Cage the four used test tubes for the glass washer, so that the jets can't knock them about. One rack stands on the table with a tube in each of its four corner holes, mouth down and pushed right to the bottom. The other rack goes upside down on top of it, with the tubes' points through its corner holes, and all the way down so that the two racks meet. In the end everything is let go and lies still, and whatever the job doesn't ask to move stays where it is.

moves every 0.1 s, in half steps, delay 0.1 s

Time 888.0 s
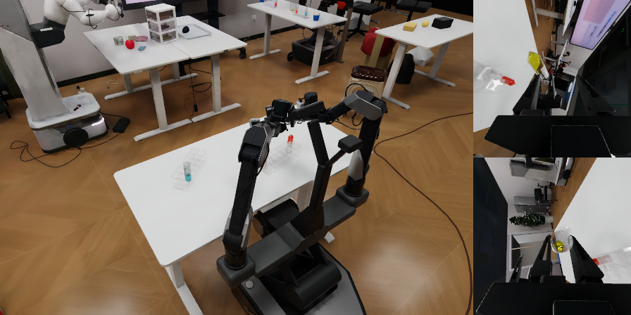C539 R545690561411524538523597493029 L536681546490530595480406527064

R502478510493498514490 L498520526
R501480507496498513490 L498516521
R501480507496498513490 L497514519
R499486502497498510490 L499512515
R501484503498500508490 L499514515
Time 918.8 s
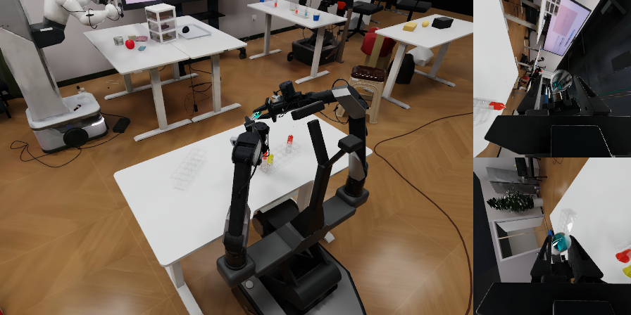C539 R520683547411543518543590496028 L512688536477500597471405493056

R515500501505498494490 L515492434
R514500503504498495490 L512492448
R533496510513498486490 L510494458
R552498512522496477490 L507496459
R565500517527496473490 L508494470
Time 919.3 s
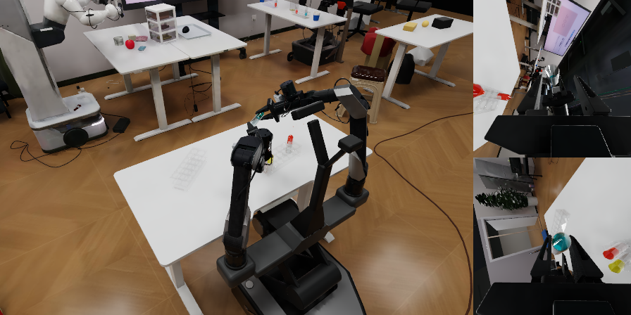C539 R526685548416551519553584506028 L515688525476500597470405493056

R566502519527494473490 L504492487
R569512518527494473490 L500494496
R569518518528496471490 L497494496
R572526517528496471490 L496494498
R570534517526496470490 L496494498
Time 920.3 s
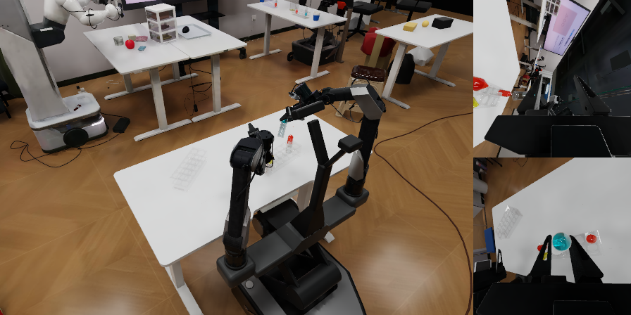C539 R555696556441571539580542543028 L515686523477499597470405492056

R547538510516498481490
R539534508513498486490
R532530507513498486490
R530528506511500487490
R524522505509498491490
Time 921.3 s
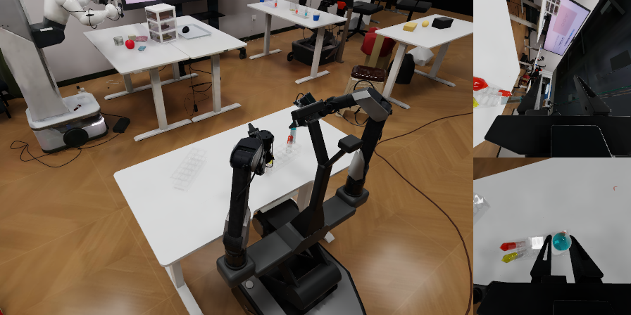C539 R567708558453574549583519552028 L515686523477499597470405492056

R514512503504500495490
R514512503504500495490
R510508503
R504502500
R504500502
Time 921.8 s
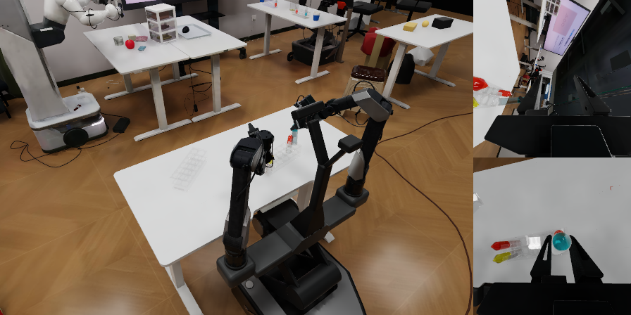C539 R569710559455574550584516552028 L515686523477499597470405492056

hold
R504504500
R507510499503500499490
R507510499
R507512499
R506512501504500502490
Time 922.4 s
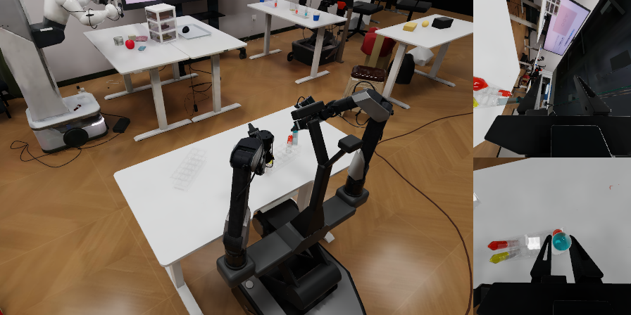C539 R569711559455574550584515553028 L515686523477499597470405492056

R506512501
R508514497
R507514499
R510514498
R507514504503502499490
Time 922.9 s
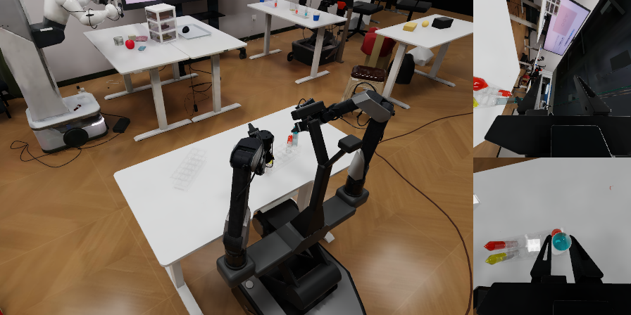C539 R570713559453571552583516553028 L515686523477499597470405492056

R506516510
R506516505
R505514498507500495490
R503512490515500496490
R502508483519498498490
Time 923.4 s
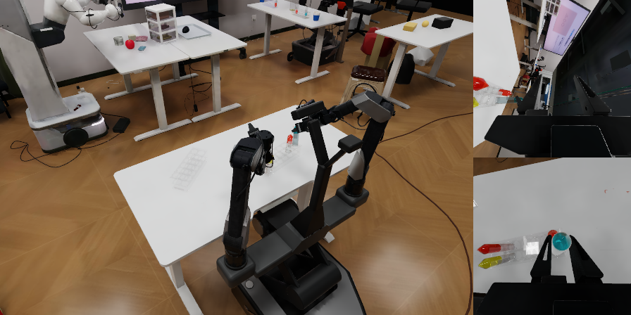C539 R571715560455568558584512552028 L515686523477499597470405492056

R501504480520498501490
R503500486513498500490
R501502485512498499490
R502500487515500501490
R501506485515498501490
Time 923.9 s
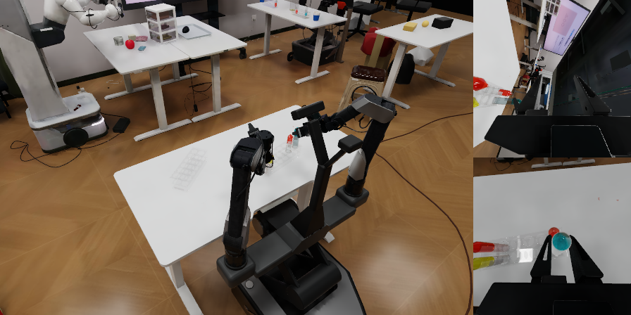C539 R571715557454559567584505554028 L515686523477499597470405492056

R501508485511498501490
R501512489505498498490
R498516495
R499516497500498496490
R497516496500498491490
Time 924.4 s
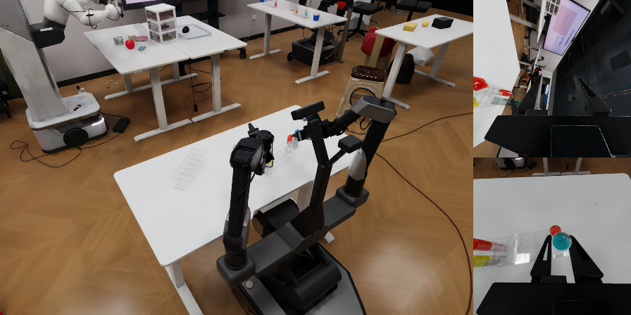C539 R571716556454555569584502555028 L515686523477499597470405492056

R497516496498500490490
R497518496498500490490
R496518498499498488490
R495518497499498488490
R495516497498500490490
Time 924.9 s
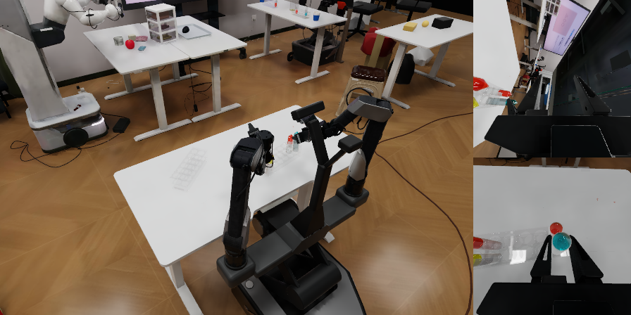C539 R571720556458559568583496555028 L515686523477499597470405492056

R496516498499500493490
R496516498501500494490
R499514497
R500514496500498500490
R504514495503498504490
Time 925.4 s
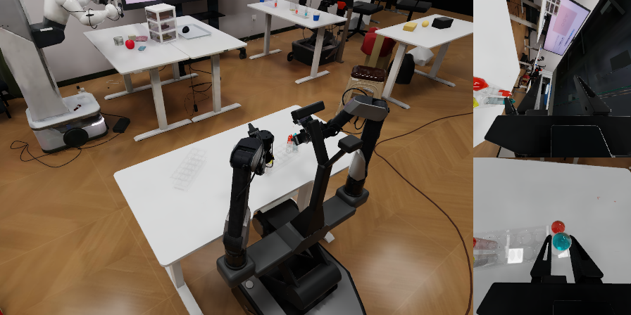C539 R570722556459560569584494555028 L515686523477499597470405492056

R507512495504500506490
R510514494503500508490
R510514494504498506490
R511514492504498506490
R508512493505500507490
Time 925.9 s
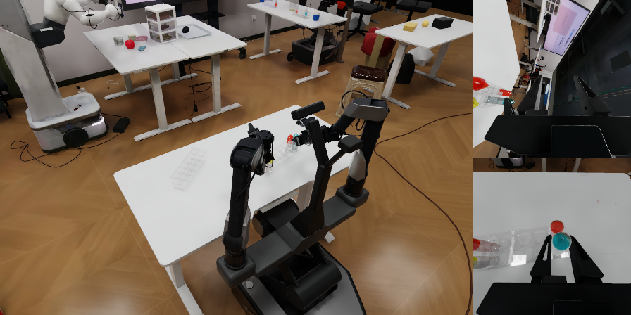C539 R571722555454552572584499554028 L515686523477499597470405492056

R507508495506500510490
R504512495504498506490
R504514495503498504490
R501516498500500500490
R501520498498500495490
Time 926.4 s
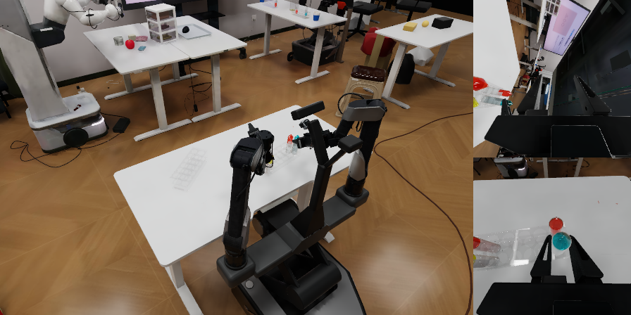C539 R572724555451547573584502555028 L515686523477499597470405492056

R498516499496500494490
R501516498
R501516498
R501514498
R504516497497500496490
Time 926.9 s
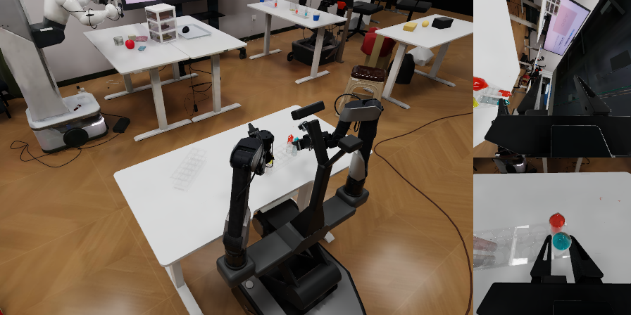C539 R572727555452549573584501555028 L515686523477499597470405492056

R501514498
R501510498
R503510499
R504510497
R504510497
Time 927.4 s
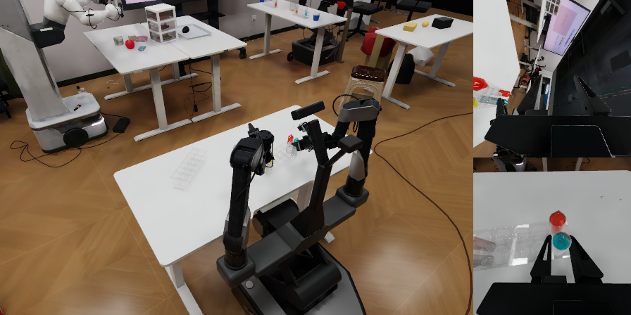C539 R572727555452549573584501555028 L515686523477499597470405492056

R504510497
R504510497
R504508497
R504508497
R504508497
R503508499
R503508499
R504508497500498496514 L492506498499504506539
R504508497500498496513 L483510498497508514539
R505500494499500497511 L462518495493512523525
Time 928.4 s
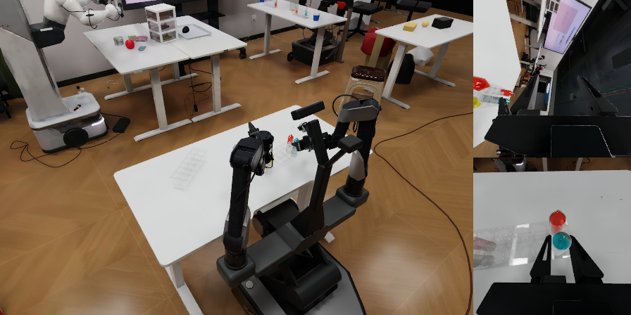C539 R572730554453551572584500555039 L515688523481499598475403494089

R504480493 L450522493492516530506
R511464477 L442524491493516532500
R517446466 L442526491493516532500
R498428472509486509540 L442526491491516531500
R479422483516476512540 L442524491492516534500
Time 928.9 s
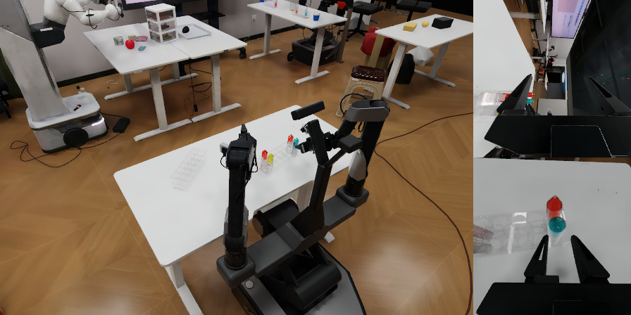C539 R576725549453553571582497557053 L505694522498503600503400503094

R466430492520470514540 L442524491492516534500
R461434498520466514521 L442528491491516531500
R462436506520466514509 L441530493490514533500
R465438507522468513500 L441530493490514533500
R464438509522468513500 L443532494489516532500
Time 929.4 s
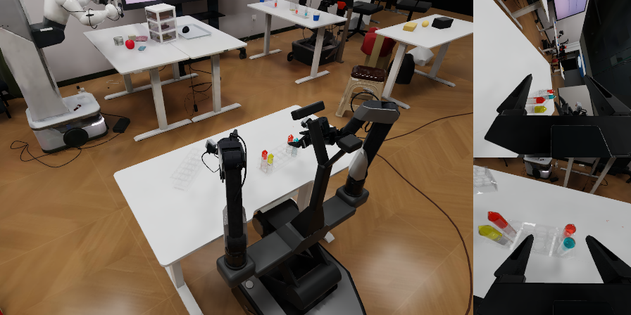C539 R567713547430540559561491579093 L493699519513511599535406505094

R465440507522468513500 L442532496489516532500
R464442509522468513500 L442530496489516530500
R464444509522468513500 L442530496489516530500
R463448511522468511500 L440530495491516531500
R463448511523468511500 L443530494491516531500
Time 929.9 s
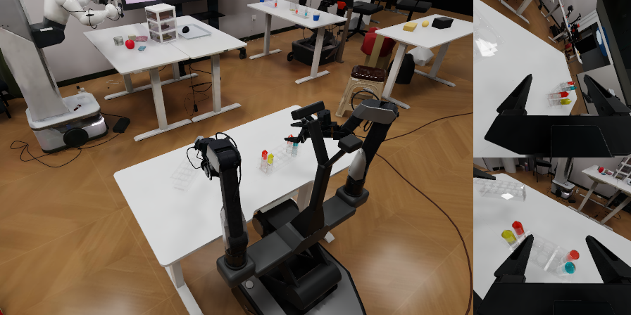C539 R558704546411528537533481593093 L481706518525524594562422503094

R463450511523468511500 L443530494489516532500
R465452512523468511500 L445528495489516530500
R466454510523468511500 L445526495489518530500
R465456512523468511500 L445530495489518530500
R464460509524468510500 L445528495489516530500
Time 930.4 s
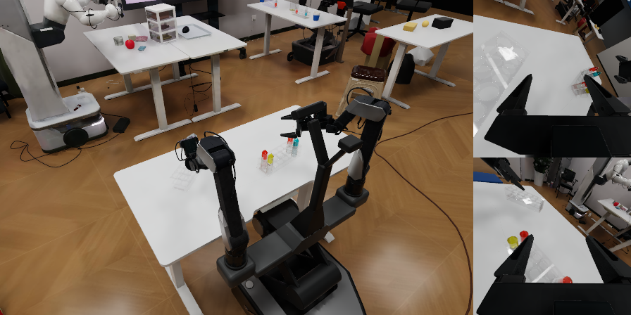C539 R549696546402518510504467594093 L469713516531540586583445496094

R463460511524468510500 L445528495489516530500
R462462508523468511500 L446528496489518530500
R462464508523468511500 L446528496489518530500
R463470507524466510500 L446530496489518530500
R464470509524466510500 L445530493489516530500
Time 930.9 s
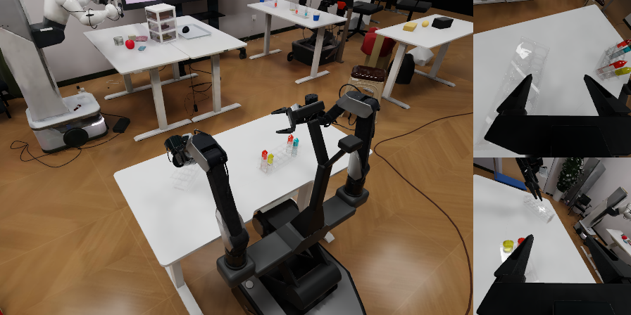C539 R541692545403514481477452585093 L457719515531555577594472482094

R466472510522468509500 L447528494490514529500
R469474509520474510500 L453524495492512525500
R474476507516480508500 L464520496493510519500
R479480506516482508500 L470518497493508514500
R480480504514484507500 L477516497494508513500
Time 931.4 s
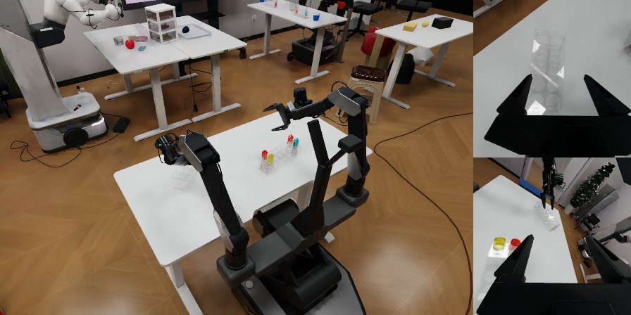C539 R534689546409514461461441571093 L448724514527566570596491472094

R483482503512486508500 L479514498495506511500
R486482502512488508500 L481514497496504509500
R486482502512488508500 L482512496496504509500
R490482502508494506500 L488510497
R488484501511492505500 L492508498498500504500
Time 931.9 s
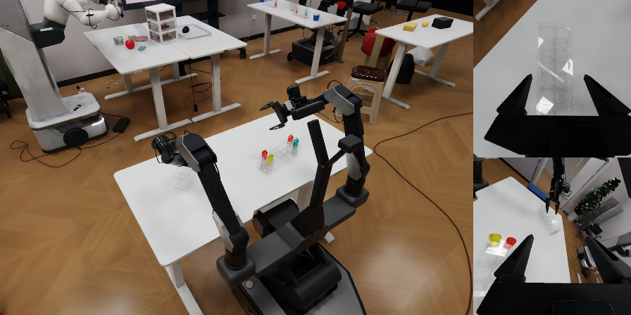C539 R531689547413514453455437564093 L444726513524570568595498468094

R487484500513486506500 L492508498498502504500
R487484500510488507500 L492506498
R490486502506496505500 L495506497
R495484497506498505500 L496506498
R496484498508498506500 L498506499
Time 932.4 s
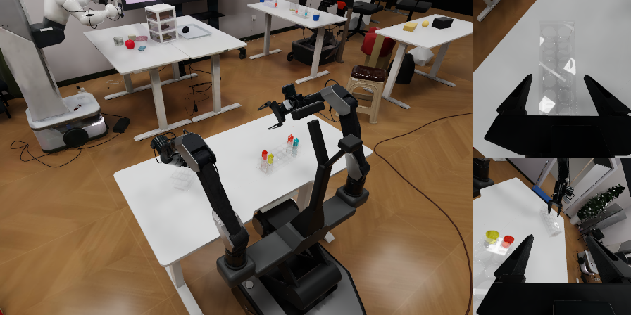C539 R530689547416515447451435558093 L443726513524570567594500467094

R496484498506500505500 L499506497
R498486499505500504500 L499506497
R499486497506500505500
R499490497505500504500
R498492499
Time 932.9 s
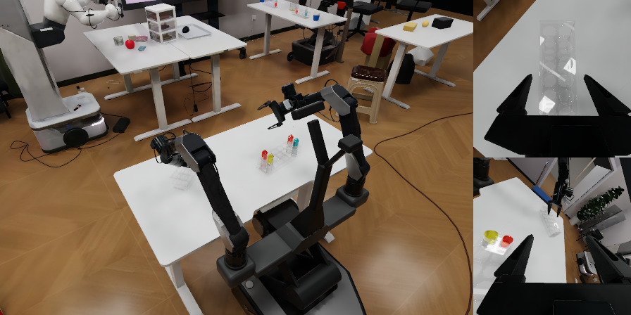C539 R529688546416515447452433557093 L443727513524570567594500467094

R500494500
hold
hold
L502508505
L504518511
L509528518
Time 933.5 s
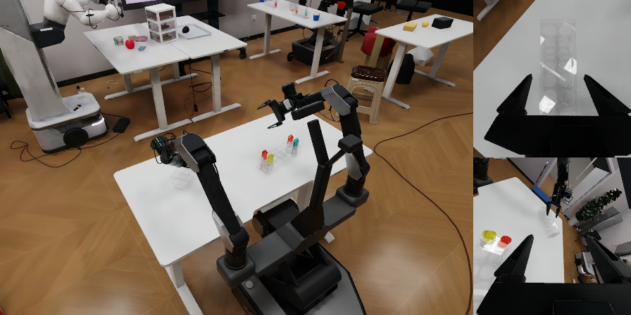C539 R529687546416514447453432556093 L442728513523570567594501467094

L511530523
L511520519
L510516516
L507514517
L511516519
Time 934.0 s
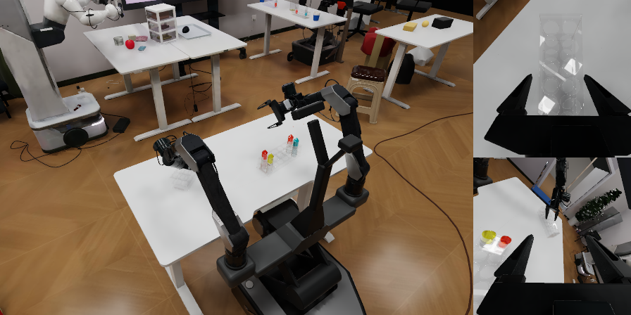C539 R529687546416514447453432556093 L443733517523570567595500468094

L510514516
L509512513
L507510512
L507512512
L507512512
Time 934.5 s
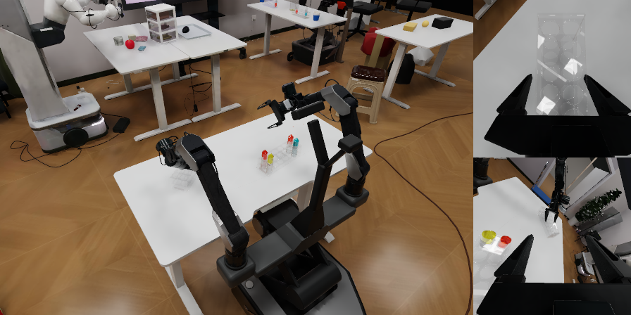C539 R529687546416514447453432556093 L444736520523571567595500467094

L508508511
L505502507501500498460
L505498504501500498460
L503498504501500498460
L503498504500502500460
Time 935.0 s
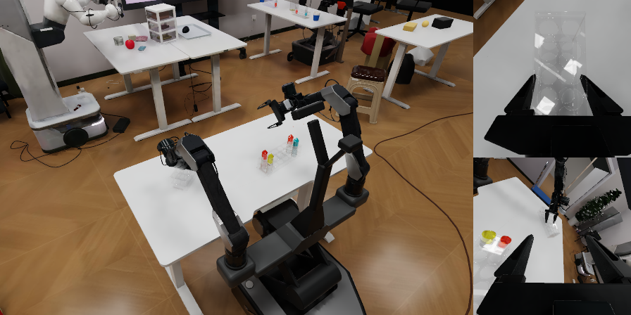C539 R529687546416514447453432556093 L445737521523571567595500468080

L503500504500502500460
L504500502501500498460
hold
hold
hold
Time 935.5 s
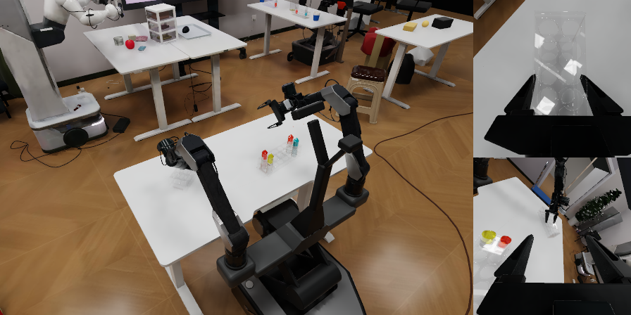C539 R529687546416514447453432556093 L445737521523570567595500468080

hold
R514498507 L502484501
R528494516 L502470501
R528494520 L516454503496498494490
R520494519 L527440509495496488490
R509496509 L547440518494494481490
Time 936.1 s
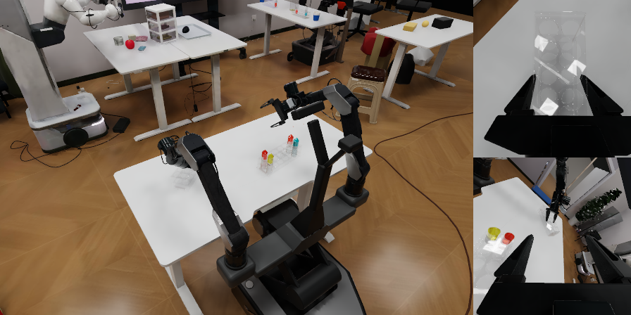C539 R534686549416515447453432556093 L449733521527572564595491470080

R505498504 L561450521491492473490
L542470514494496481490
L539470515494496481490
L549470518489490472490
L560468518487490467490
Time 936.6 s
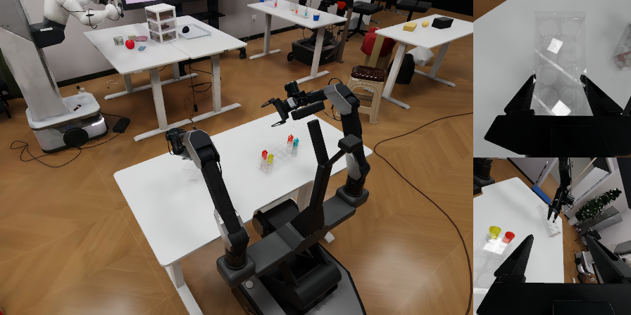C539 R534686549416515447453432556093 L460727524538571559592467480080

L568466520487492467490
L560468518485492468490
L558468517485492466490
L556468518487490467490
L554468518487490467490
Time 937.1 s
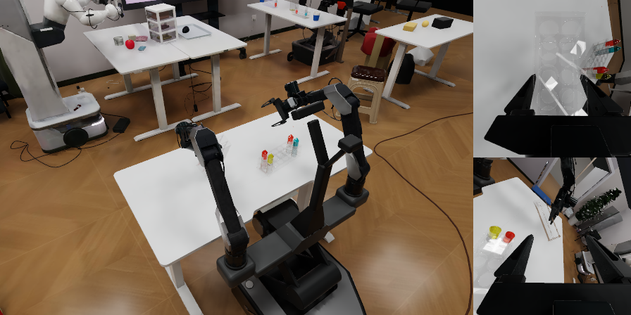C539 R534686549416515447453432556093 L476721529555565553578438495080

L552466517487490467490
L550468516485490466490
L548470515485492466490
L548468515488492465490
L544468515488490465490
